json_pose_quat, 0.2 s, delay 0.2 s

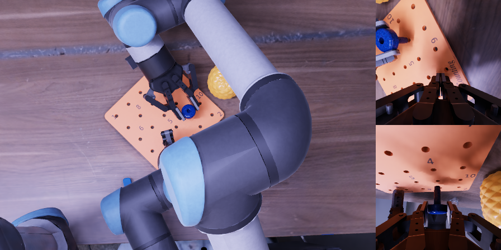R 410 -1 63, -72 -45 -53, 53 -85 0, 30. L 322 44 32, 36 10 -93, -92 -16 -37, 1. Camera 153 19 1257, 18 -2 -98, -9 -100 0
{"right": {"position": [0.410, -0.001, 0.063], "rotation": [0.132, 0.841, 0.241, -0.466], "gripper": 0.030}, "left": {"position": [0.322, 0.044, 0.032], "rotation": [0.154, -0.753, 0.631, -0.108], "gripper": 0.001}}

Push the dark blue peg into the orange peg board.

{"right": {"gripper": 0.000}, "left": {"position": [0.322, 0.044, 0.029], "gripper": 0.000}}
